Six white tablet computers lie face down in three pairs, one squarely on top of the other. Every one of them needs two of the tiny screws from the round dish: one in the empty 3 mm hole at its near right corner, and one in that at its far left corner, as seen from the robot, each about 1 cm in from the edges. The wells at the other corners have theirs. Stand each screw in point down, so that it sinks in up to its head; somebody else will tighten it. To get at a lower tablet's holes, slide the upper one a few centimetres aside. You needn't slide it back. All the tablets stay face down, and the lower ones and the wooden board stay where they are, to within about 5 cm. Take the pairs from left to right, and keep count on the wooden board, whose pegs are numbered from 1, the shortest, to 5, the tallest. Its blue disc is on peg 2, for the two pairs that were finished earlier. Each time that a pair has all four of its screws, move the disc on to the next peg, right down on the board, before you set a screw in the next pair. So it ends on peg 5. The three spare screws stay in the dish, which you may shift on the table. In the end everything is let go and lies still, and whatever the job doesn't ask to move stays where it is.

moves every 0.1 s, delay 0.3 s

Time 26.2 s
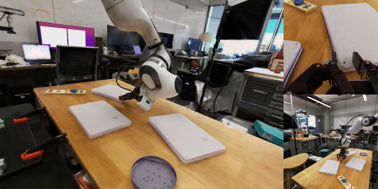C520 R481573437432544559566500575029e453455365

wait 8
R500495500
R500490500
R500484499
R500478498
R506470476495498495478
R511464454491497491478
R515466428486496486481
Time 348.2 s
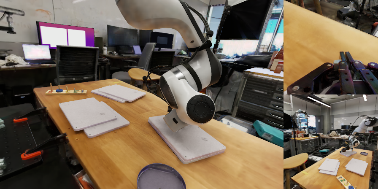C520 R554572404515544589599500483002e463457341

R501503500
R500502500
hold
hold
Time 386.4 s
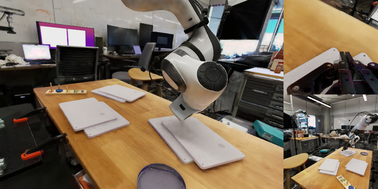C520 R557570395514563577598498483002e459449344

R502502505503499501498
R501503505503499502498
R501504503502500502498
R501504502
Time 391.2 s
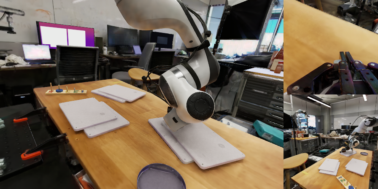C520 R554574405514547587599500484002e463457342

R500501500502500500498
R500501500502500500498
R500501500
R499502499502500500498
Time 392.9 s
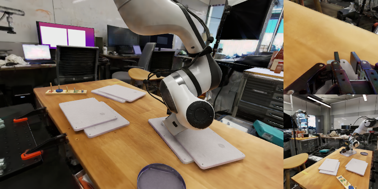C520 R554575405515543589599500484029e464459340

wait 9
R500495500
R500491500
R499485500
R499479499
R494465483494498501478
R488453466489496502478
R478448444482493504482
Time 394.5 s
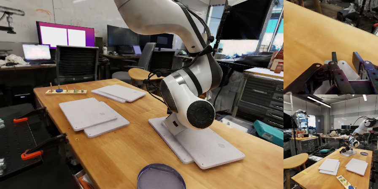C520 R555574405515543589599500484029e464458340

R470446431478491505491
R464450423475490506500
R460456421473490506500
R459464420472490505500
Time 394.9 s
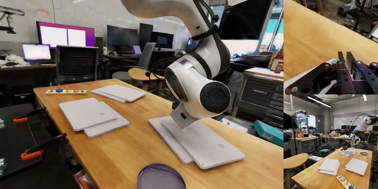C520 R556562393510553584599496490007e459448338

R459469421472490504500
R460475420472490502500
R461478420472490501500
R462484419472490500500
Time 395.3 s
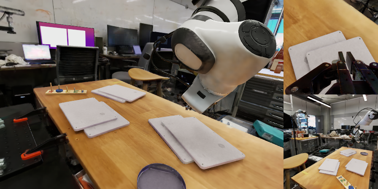C520 R549551367500574568600497503007e451434335

R464488418471490499500
R467496418471490497500
R469502419471489495500
R471514423473489493500
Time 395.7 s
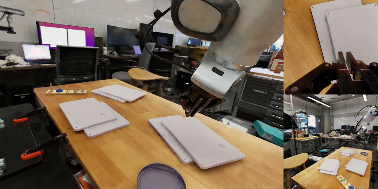C520 R540547341493589545599499516007e444427334

R472523427475488492500
R475534440479489493500
R479541451483490494500
R485543467487492495500
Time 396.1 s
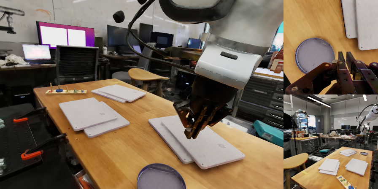C520 R533551316494598518597501526007e441423334

R492545476489494496500
R497539485492495497500
R501534493495496497500
R504524498498497497500
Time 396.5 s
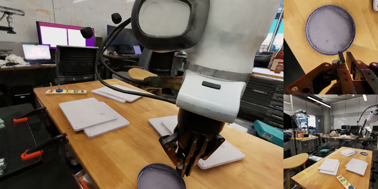C520 R527564303497600504595501532007e443425335

R506517499499498496500
R507507499500499496500
R508501499500499496500
R508498500500499497500
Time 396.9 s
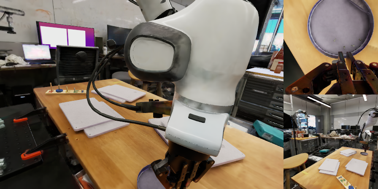C520 R525574301497600500594503534007e447430336

R508497501500499497500
R508497501500498497500
R508497501500498497500
R507497501
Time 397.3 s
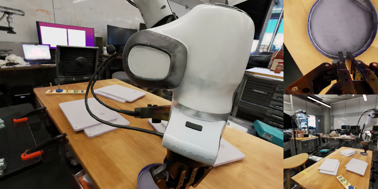C520 R525575300497600500594503534007e448431336

R505497501
R503498501
R501498501
hold
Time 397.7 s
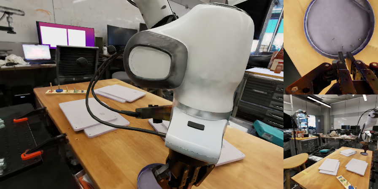C520 R527575301499600500594501535007e448431336

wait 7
R498500500
R498500500
R498500500
R498500500
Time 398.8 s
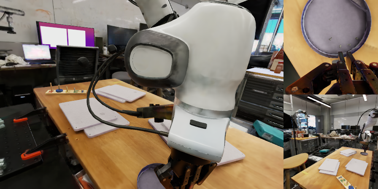C520 R527574301500600500594500535007e448430335

R498500500
R498500500
R498500500
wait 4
R497500505500501500500
R495500510
R493501514
R493502516
R495503513
R498505508498503499500
R500507504498503499500
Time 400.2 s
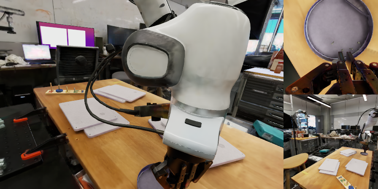C520 R526574303499600502593500536007e447430336

R501508501498503499500
R502509500498503499500
R503509499498503499500
R503510499498502499500
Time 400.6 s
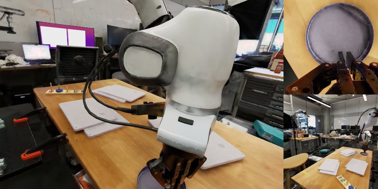C520 R524575305499600502593500536007e447429336

R504511498498502499500
R504511497498502500500
R504511496498502500500
R505511496497502500500
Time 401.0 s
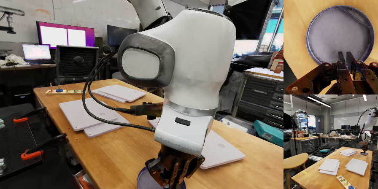C520 R524576306500600502594500535007e447429336

R505510496498502499500
R506510497498502499500
R506510497
R506509496
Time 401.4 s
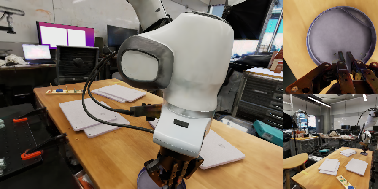C520 R523577306499600502594500535007e447430337

R506509496
R506509496
R506509496
R505508497
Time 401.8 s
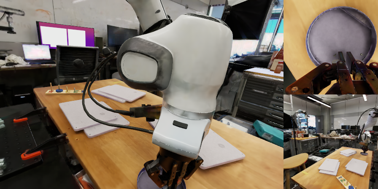C520 R524577306499600502594500535007e447430337

R505506498
R505503499
R504501499
R503500500
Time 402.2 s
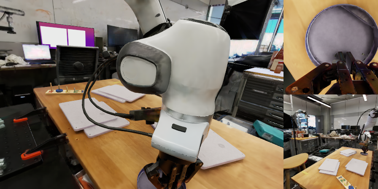C520 R524579306500600501594500534007e448431337

hold
hold
hold
hold
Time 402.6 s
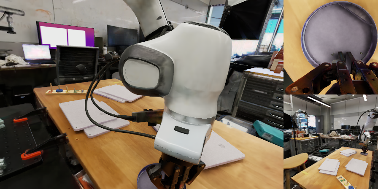C520 R525580305500600500594500534007e449432337

R499500500500500501492
R499500500500500501492
R499500500500499501494
hold
hold
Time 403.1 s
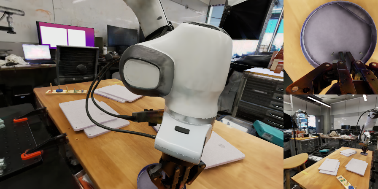C520 R525580305500600500594500533002e449432337

hold
hold
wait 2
R498500499
R498498499
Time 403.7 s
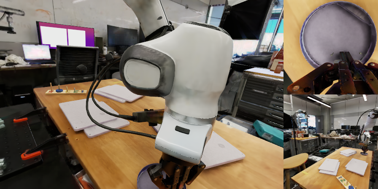C520 R525580306500600501594500533002e449432337

R498496499
R498493499
R499491499
R499490500
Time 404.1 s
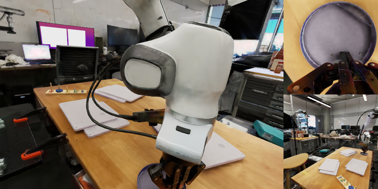C520 R525580306500600501594500534002e449432337

R500490501
R499486502
R499481502
R499479505501495499498
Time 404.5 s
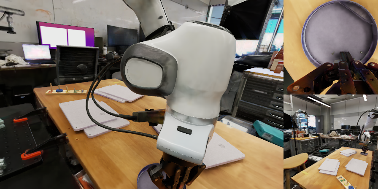C520 R525579305499600500594501534002e449432337

R499477508503490500498
R499479512506479501498
R499481514508471503498
R501483514510465504498
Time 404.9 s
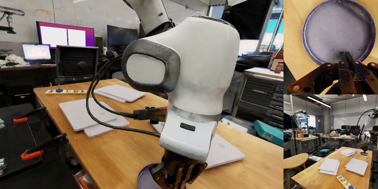C520 R526577305498600500593501538002e448431337

R502485514510462505498
R504487514510459506498
R505488515509458507498
R506490516508458507498
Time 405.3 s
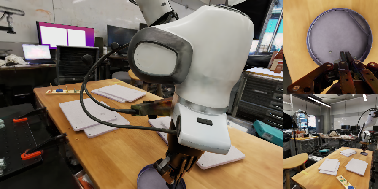C520 R525574309491599506576503565002e448430334

R507493515507458508498
R507497515506458509498
R508499514505458510498
R509501513503458510498
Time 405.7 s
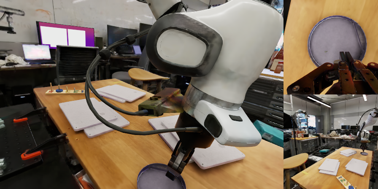C520 R525570313479597508543502590002e449431332

R510501513502458510498
R511501514501458510498
R511500514500457510498
R511499515498457510498
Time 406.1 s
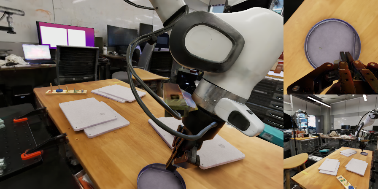C520 R525569316466594499502501600002e452435333

R510499516497457510498
R510499517496457509498
R510499517495457509498
R510499517494457509498
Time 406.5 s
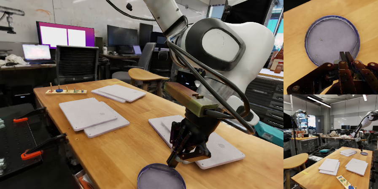C520 R526569318459590484465501594002e455440336

R509499517494457508498
R509499517493457507498
R508499518493457507498
R506501518493457505498
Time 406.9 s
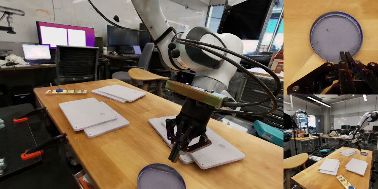C520 R528569322464583458426501567002e455443344

R505502518493457504500
R503502518493457503500
R500499518493457502500
R498497519493456501500
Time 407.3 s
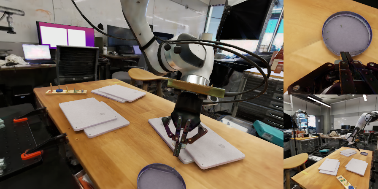C520 R532569326480575437405501531000e453443352

R496496519493456501500
R493497520494458500500
R491498520495460499500
R489501519497467499500
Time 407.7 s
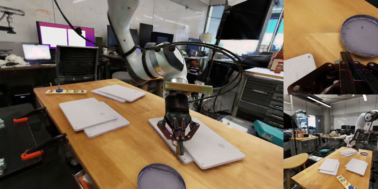C520 R536570329510566425401500487000e448441358

R487504517499473499500
R486503514502484500500
R486501512504491500500
R488500511505496501500
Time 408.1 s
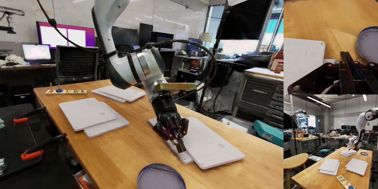C520 R537570332536558427411498455000e444439363

R489499510506498501500
R489499510506498501500
R489499510506498501500
R489498508504499501500
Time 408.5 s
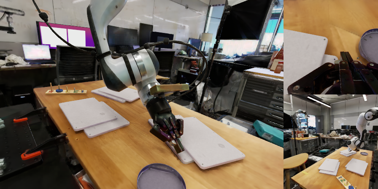C520 R537571333543556429416497446000e442438365

R491498505
R495498503
hold
hold
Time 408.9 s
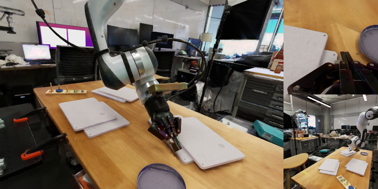C520 R535571335544559432417499445000e441437364

R502502499
R502502499
R502502500
R502502500
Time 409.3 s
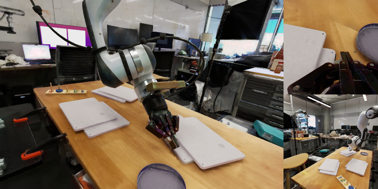C520 R533570335543560433417499445000e440435364

R502502500
R502502500
R502502500
R502502500
R502502500
R502502500
R502501500
R502501500
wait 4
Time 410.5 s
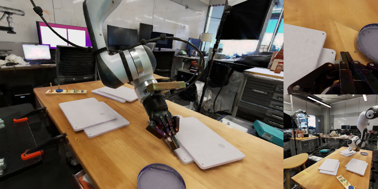C520 R534571336544560433417499445000e440436364

hold
R499497499502506501514
R499495498504511502508
R499493497506520503505
R498493496507525505500
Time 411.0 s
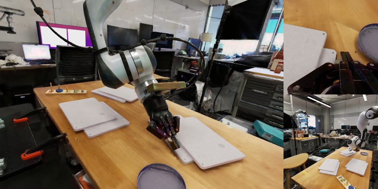C520 R534571335543560433416499446001e441436364

R498493496509531506500
R498494496511533506500
R498496496512535505500
R499498496512536504500
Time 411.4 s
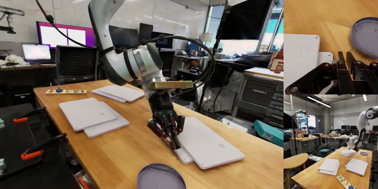C520 R533570334524566429405502470007e443437361

R498500497512536503500
R499501498512536502500
R499502499512537500500
R499502499511538498500
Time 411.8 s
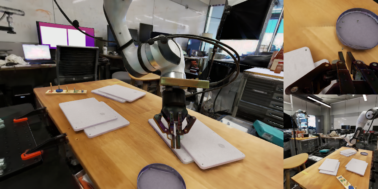C520 R532568332496576435400502509007e447438356

R498501500510539497500
R498500500510539496500
R497500501509539495500
R497499501508539494500
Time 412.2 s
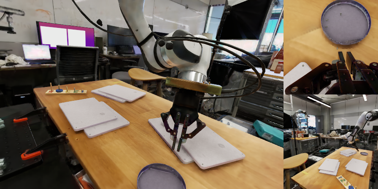C520 R532568330476584452412501547007e452441350

R496499501507540493500
R496498501506540493500
R495497501505540492500
R496495500504539491500
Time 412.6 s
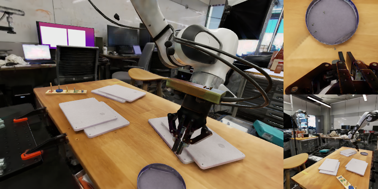C520 R532569329467590473438501578007e454442344

R495494499503540490500
R491493498502540490500
R489493498501540490500
R487493498501540490500
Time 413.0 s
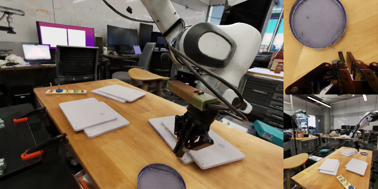C520 R533570329468594491474501597007e455440340

R486493499500540491500
R485493499499540491500
R485493499497540492500
R484493499496540492500
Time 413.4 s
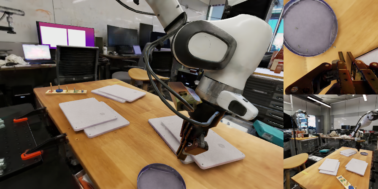C520 R534571327478597503516500599007e453437338

R484493500496540493500
R484494501495541494500
R484494500495541495500
R485495500495541496500
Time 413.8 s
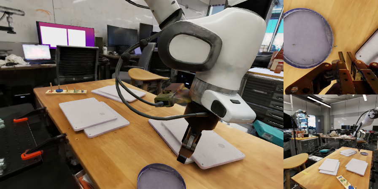C520 R535571325489599507555500584007e449433339

R485495500495540497500
R486496499495540497500
R486497499496541498500
R487497499497541499500
